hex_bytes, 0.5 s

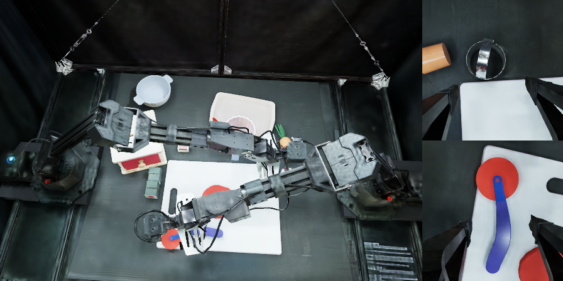R -67 881 146, -24 97 -5, -18 1 98, 60. L 211 875 323, 56 83 -1, -3 0 -100, 69. Camera 958, 1 90 43, 100 -1 0

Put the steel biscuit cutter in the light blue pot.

6FC82087880080080066A7E67D08AA800800800016
